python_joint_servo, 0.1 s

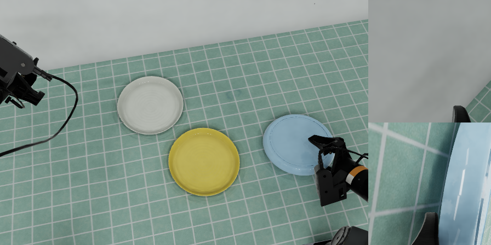R joints -47 94 -6 -66 -53 -87, 232 -339 54, 75 27 -60, 57 19 80, 78. L joints 7 83 -76 -39 33 83, 446 264 318, 85 -22 -47, -49 -66 -57, 40. Camera 30 33 821, 41 -8 -91, -18 -98 0
right.servo_j([-0.817, 1.647, -0.108, -1.157, -0.918, -1.514])
right.gripper.move(0.078)
left.servo_j([0.124, 1.440, -1.321, -0.678, 0.576, 1.451])
left.gripper.move(0.040)

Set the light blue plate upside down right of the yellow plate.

right.servo_j([-1.062, 1.658, -0.065, -1.405, -0.928, -1.572])
right.gripper.move(0.080)
